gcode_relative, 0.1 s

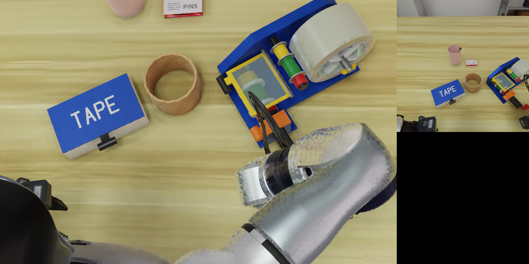R 172 -284 30, 6 -52 -85, -99 -15 2, 48. L 114 119 85, -5 -57 -82, 96 20 -20, 40. Camera 1 -204 877, 30 15 -94, 6 -99 -14

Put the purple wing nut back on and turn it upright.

T1 G91 G1 X0.2 Y0.2 Z-1.8 A0.0 B0.0 C0.0 S48.8
T2 G91 G1 X0.0 Y0.0 Z0.0 A0.0 B0.0 C0.0 S40.0
